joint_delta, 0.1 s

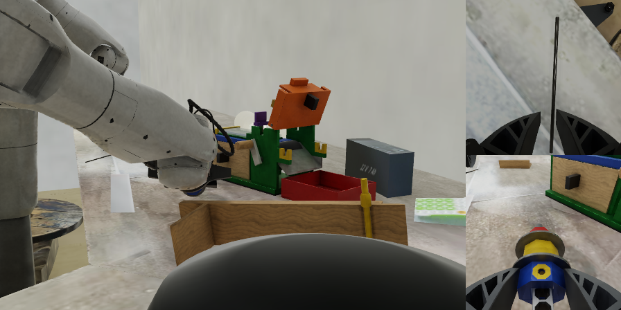R joints 37 1 -71 -118 56 -8 31, 332 -146 46, 32 85 -42, 93 -36 -1, 36. L joints 99 36 -60 -107 -5 -40 -40, 250 440 30, -10 -14 -99, -74 68 -2, 24. Camera 49 -1060 294, 37 91 -19, 93 -37 0

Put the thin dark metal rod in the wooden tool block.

R500500500500500500500487 L511500490500514492498501
